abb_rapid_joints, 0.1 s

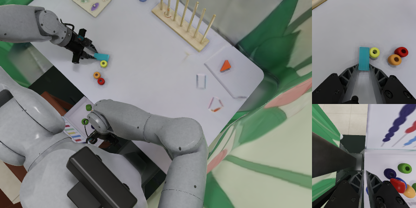R joints -31 -113 -41 -76 6 10 52, 23 165 -43, -34 -1 -94, -3 100 -1, 3. L joints 94 4 -36 -86 -48 -15 -31, 243 433 23, 30 -41 -86, -81 -58 0, 26. Camera 157 -17 958, 13 12 -98, 70 -71 0
T_ROB_R: MoveAbsJ [-30.6,-113.2,-41.0,-76.2,6.1,9.5,52.3], vmax, fine, tool0;
T_ROB_R: g_MoveTo 3.2;
T_ROB_L: MoveAbsJ [94.2,4.1,-36.0,-86.1,-48.2,-14.5,-30.9], vmax, fine, tool0;
T_ROB_L: g_MoveTo 25.6;

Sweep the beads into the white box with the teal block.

T_ROB_R: g_MoveTo 0.0;
T_ROB_L: MoveAbsJ [96.7,8.5,-32.2,-95.1,-46.6,-16.3,-23.4], vmax, fine, tool0;
T_ROB_L: g_MoveTo 19.2;
